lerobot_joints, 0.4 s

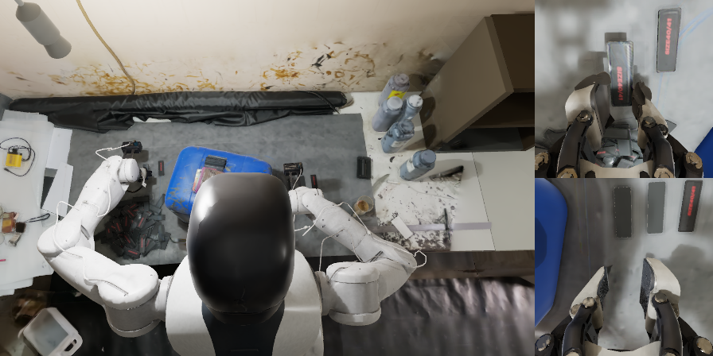R joints -67 -47 43 -117 -56 49 74, 355 -174 94, 37 3 -93, 7 -100 0, 33. L joints 36 -35 -16 -69 8 13 -45, 467 425 47, 27 1 -96, 2 -100 0, 20. Camera 11 -43 1351, 31 -2 -95, -3 -100 1
{"right_j1.pos": -67.1, "right_j2.pos": -47.1, "right_j3.pos": 42.9, "right_j4.pos": -116.8, "right_j5.pos": -55.7, "right_j6.pos": 48.6, "right_j7.pos": 73.8, "right_grip.pos": 28, "left_j1.pos": 35.5, "left_j2.pos": -35.5, "left_j3.pos": -16.3, "left_j4.pos": -68.9, "left_j5.pos": 7.7, "left_j6.pos": 12.5, "left_j7.pos": -45.3, "left_grip.pos": 17}

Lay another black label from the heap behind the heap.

{"right_j1.pos": -67.1, "right_j2.pos": -47.1, "right_j3.pos": 42.9, "right_j4.pos": -116.8, "right_j5.pos": -55.7, "right_j6.pos": 48.6, "right_j7.pos": 73.8, "right_grip.pos": 28, "left_j1.pos": 35.2, "left_j2.pos": -44.0, "left_j3.pos": -16.3, "left_j4.pos": -55.9, "left_j5.pos": 7.7, "left_j6.pos": 10.6, "left_j7.pos": -43.5, "left_grip.pos": 7}
